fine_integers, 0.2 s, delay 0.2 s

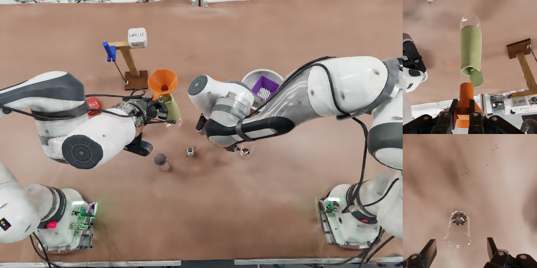R 231 -138 99, -18 -46 -87, 94 -35 -1, 69. L 276 144 349, 65 -23 -73, 33 94 0, 16. Camera -82 9 1055, 33 0 -94, -1 -100 -1
23052,-13812,9857,22972,15882,-6052,6932,27580,14404,34916,4053,23586,-1587,1566

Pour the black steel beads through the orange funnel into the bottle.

22068,-15011,8593,22928,16141,-5786,6939,27638,14889,34573,3950,23256,-1632,7
